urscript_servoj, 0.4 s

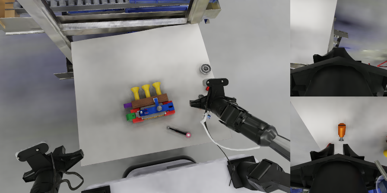R joints 30 84 -47 -30 38 59, 307 -191 51, 49 -7 -87, 12 99 -1, 22. L joints 10 47 -43 2 58 -3, 204 340 150, 55 12 -83, -21 98 0, 0. Camera 161 84 750, 27 -6 -96, -19 -98 1
servoj([0.5196, 1.4661, -0.8234, -0.5179, 0.6662, 1.0285]) # right
rq_move(189) # right
servoj([0.1720, 0.8133, -0.7554, 0.0282, 1.0041, -0.0457]) # left
rq_move(255) # left

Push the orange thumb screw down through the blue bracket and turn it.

servoj([0.5150, 1.4935, -0.8212, -0.4989, 0.6295, 1.0301]) # right
rq_move(193) # right
servoj([0.1720, 0.8133, -0.7554, 0.0282, 1.0041, -0.0446]) # left
